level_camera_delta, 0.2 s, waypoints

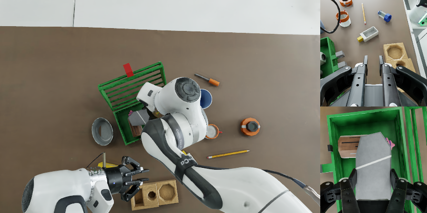R -34 816 90, -33 94 -9, -27 0 96, 61. L -35 723 -120, 71 71 0, 0 0 -100, 23. Camera 875, 2 99 15, 100 -2 0

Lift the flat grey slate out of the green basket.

R509466498498508504459 L500500500500500500501
